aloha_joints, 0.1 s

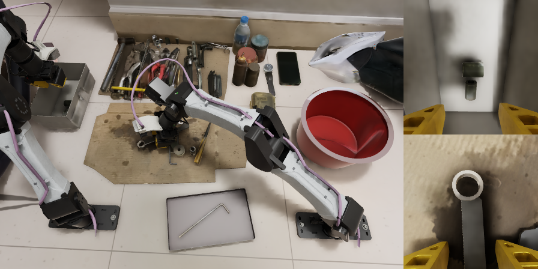R joints 57 155 142 -56 -25 -53, 261 175 18, -18 50 -85, 91 40 4, 40. L joints 23 124 116 -78 1 22, 400 525 121, 7 0 -100, 2 -100 0, 45. Camera -83 -6 722, 46 4 -89, 4 -100 -2
[0.400, 2.165, 2.024, -1.369, 0.025, 0.380, 0.48, 0.998, 2.714, 2.482, -0.977, -0.440, -0.916, 0.42]

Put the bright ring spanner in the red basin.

[0.400, 2.169, 2.083, -1.429, 0.025, 0.380, 0.49, 0.998, 2.712, 2.486, -0.970, -0.430, -0.913, 0.43]
